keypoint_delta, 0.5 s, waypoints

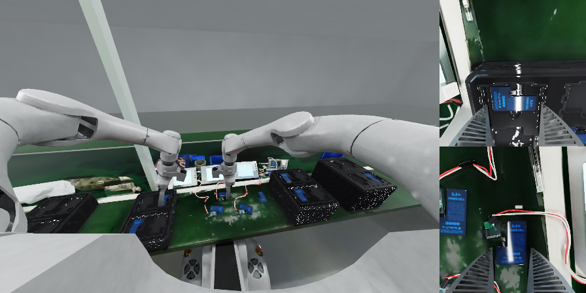R 46 636 538, -1 100 0, -3 0 100, 56. L -316 569 455, -32 95 -5, 17 0 -99, 79. Base. Camera 654, 0 48 88, 100 0 0

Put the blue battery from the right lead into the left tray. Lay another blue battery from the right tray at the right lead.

R497499497501499494499500503 L501499500500499496499499505 B500500500
